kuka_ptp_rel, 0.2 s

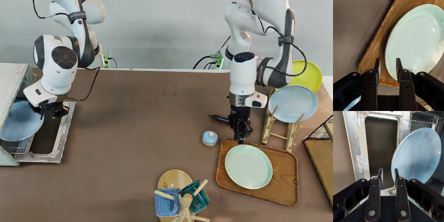R joints 0 1 4 -127 -33 122 24, 521 -458 113, 0 -44 -90, 2 -90 44, 26. L joints -40 6 23 -137 37 164 -154, 577 298 57, 43 13 -89, 85 25 45, 27. Camera 1045 -51 890, -59 6 -81, 2 100 6

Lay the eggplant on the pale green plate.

R: PTP_REL {A1 2.94, A2 3.51, A3 2.07, A4 2.22, A5 -4.97, A6 -4.65, A7 7.03}
R: GRIP(14.1)
L: PTP_REL {A1 -0.29, A2 -3.98, A3 -0.49, A4 -1.89, A5 -5.94, A6 -3.21, A7 9.20}
L: GRIP(33.1)
